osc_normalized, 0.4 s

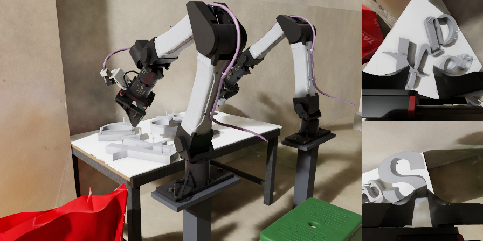R 453 -321 79, 73 -5 -68, -25 -95 -20, 32. L 311 257 114, 64 10 -76, 54 -76 35, 69. Camera -538 835 378, 71 -65 -26, -67 -74 0

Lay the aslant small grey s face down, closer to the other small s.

[-0.056, 0.053, 0.047, 0.294, -0.027, -0.011, 1.00, 0.064, -0.259, 0.152, -0.227, -0.080, -0.107, -0.46]
